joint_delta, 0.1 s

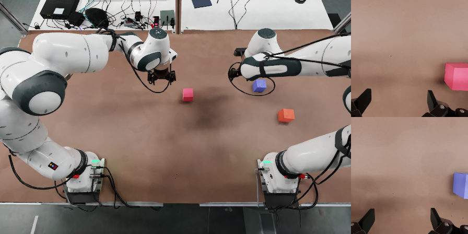R joints 7 4 14 -136 -3 142 23, 470 -342 133, 2 -1 -100, 2 -100 1, 90. L joints -32 20 -15 -112 7 128 -51, 431 105 152, -2 2 -100, 2 -100 -2, 90. Camera -110 24 1019, 36 1 -93, 0 -100 0

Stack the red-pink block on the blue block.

R556554535566487472597500 L561384506347465557582500
